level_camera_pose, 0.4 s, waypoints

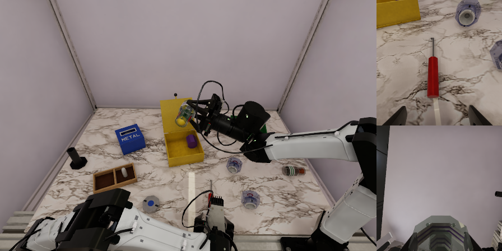R 9 317 453, -91 -22 34, -18 97 15, 50. L 93 592 240, 15 51 85, 99 -2 -16, 66. Camera 643, 1 65 76, 100 -2 0
R502579363409478534482597515050 L523648310515551585599498484066

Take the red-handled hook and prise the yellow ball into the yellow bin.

R502579363409477534481597516008 L522648312512549586599499486066
